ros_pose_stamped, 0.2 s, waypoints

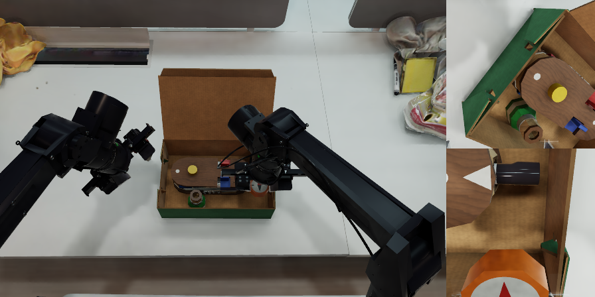R 289 -89 112, 0 1 -100, 2 -100 -1, 42. L 299 165 181, 27 -21 -94, 61 -72 34, 43. Camera -2 -2 848, 46 -1 -89, 1 -100 1
right_pose: {position: {x: 0.2886, y: -0.0891, z: 0.1125}, orientation: {x: -1.000, y: -0.009, z: 0.002, w: 0.004}}
right_gripper: {position: 0.0418}
left_pose: {position: {x: 0.2992, y: 0.1647, z: 0.1810}, orientation: {x: 0.922, y: 0.346, z: 0.093, w: 0.148}}
left_gripper: {position: 0.0427}

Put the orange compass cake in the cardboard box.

right_pose: {position: {x: 0.2825, y: -0.0603, z: 0.1127}, orientation: {x: -1.000, y: -0.006, z: 0.000, w: 0.003}}
right_gripper: {position: 0.0254}
left_pose: {position: {x: 0.3148, y: 0.1681, z: 0.1942}, orientation: {x: 0.894, y: 0.397, z: 0.106, w: 0.178}}
left_gripper: {position: 0.0422}
